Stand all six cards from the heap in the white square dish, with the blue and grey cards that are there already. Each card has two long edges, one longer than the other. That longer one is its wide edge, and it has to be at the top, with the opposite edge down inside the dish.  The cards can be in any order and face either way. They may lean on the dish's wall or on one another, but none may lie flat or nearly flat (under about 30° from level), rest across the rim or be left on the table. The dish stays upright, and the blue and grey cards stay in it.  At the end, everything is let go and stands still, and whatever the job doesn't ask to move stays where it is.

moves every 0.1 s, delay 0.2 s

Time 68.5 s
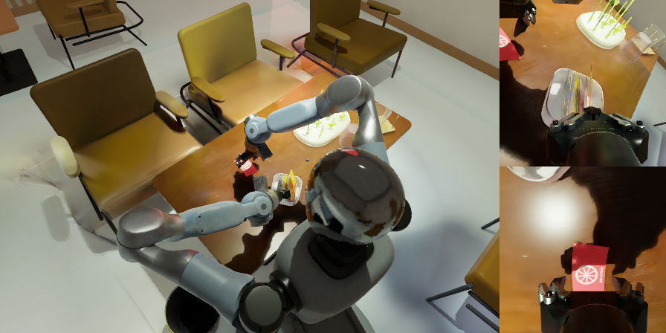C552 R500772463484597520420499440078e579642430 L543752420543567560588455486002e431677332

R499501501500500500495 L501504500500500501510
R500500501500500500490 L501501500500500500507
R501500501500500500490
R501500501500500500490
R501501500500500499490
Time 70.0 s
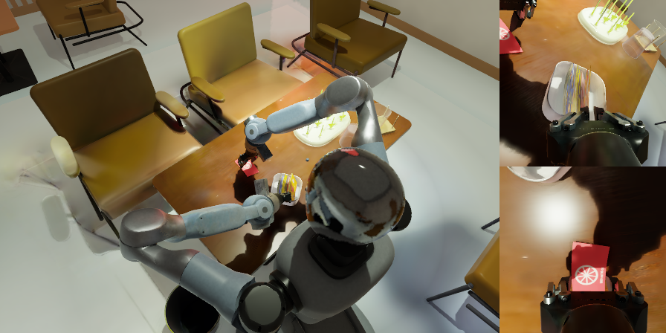C552 R501772463485597520420500440058e579642430 L544755418543568560589455487011e432679333

R505484490507484498500 L492484504500503499514
R507484490507484498500 L490485506500503499500
R507484491507483499500 L489486506500503499500
R508485490507483498500 L489485507501503500500
R509486489507484498500 L488486506500503500500
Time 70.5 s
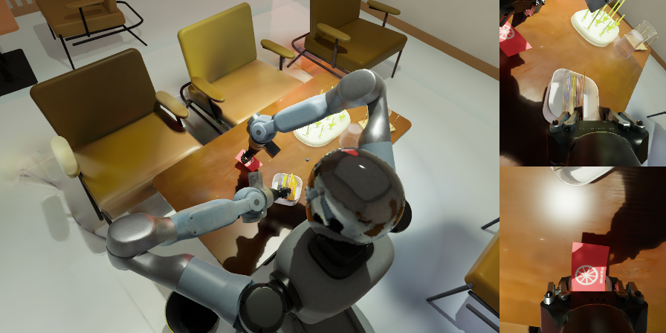C552 R503760462481594528437510423058e586633426 L540745416548568556587454482029e428672325

R508486489508483499500 L488487506500504499500
R509488489508483498500 L487487507500504499500
R509489487507484498500e513484488 L486488507500503500500
R509488488507484498500e513484487 L486488507501503500500
R511488489507484498500 L486489507500503499500
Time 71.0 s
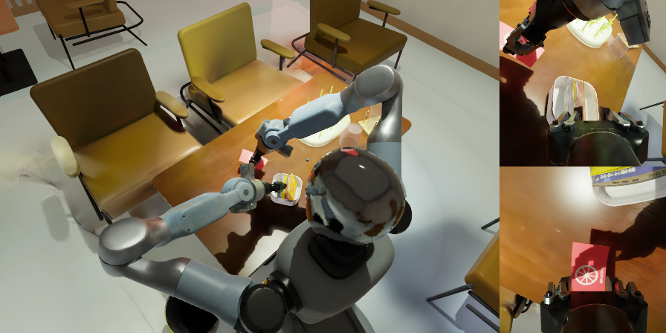C552 R507754458475591534463524410058e595628423 L536740418553568551584452475029e426669320

R510489488507483499500 L485490507500503499500
R511490488507483499500 L485489508500503499500
R511491487507484498500e516488487 L485490507500503500500
R511491487508484498500e514488486 L485490508501503500500e501486496
R511491488508484498500 L485490508501504499500e502483497
